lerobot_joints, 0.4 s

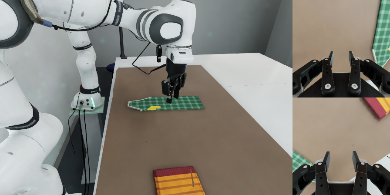R joints -14 -9 38 -116 6 106 68, 451 -163 226, -3 -1 -100, -70 -71 3, 50. L joints 0 -11 8 -127 -11 114 17, 481 462 177, 0 -20 -98, -3 -98 20, 41. Camera 297 -800 595, 7 87 -49, 100 -8 0
{"right_j1.pos": -13.9, "right_j2.pos": -9.2, "right_j3.pos": 38.5, "right_j4.pos": -116.0, "right_j5.pos": 6.2, "right_j6.pos": 106.4, "right_j7.pos": 68.0, "right_grip.pos": 57, "left_j1.pos": -0.2, "left_j2.pos": -11.4, "left_j3.pos": 7.7, "left_j4.pos": -126.9, "left_j5.pos": -11.2, "left_j6.pos": 114.0, "left_j7.pos": 17.3, "left_grip.pos": 46}

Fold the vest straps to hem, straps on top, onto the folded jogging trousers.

{"right_j1.pos": -11.7, "right_j2.pos": -11.5, "right_j3.pos": 42.4, "right_j4.pos": -121.4, "right_j5.pos": 8.7, "right_j6.pos": 112.1, "right_j7.pos": 80.6, "right_grip.pos": 57, "left_j1.pos": 1.4, "left_j2.pos": -12.7, "left_j3.pos": 6.8, "left_j4.pos": -125.1, "left_j5.pos": -0.3, "left_j6.pos": 113.4, "left_j7.pos": 13.2, "left_grip.pos": 46}
